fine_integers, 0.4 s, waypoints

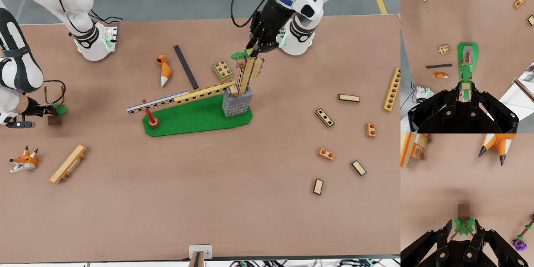R 400 -667 77, -20 1 -98, 3 -100 -1, 62. L 367 192 434, 10 -31 -95, 97 25 2, 30. Camera 867 30 1046, -34 -1 -94, 2 100 -2
40003,-66736,7716,-31153,-477,3145,6202,36748,19189,43366,17492,22643,-2702,3037

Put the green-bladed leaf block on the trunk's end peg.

40016,-66736,7731,-31158,-469,3144,6199,36751,19218,43358,17453,22645,-2674,4470
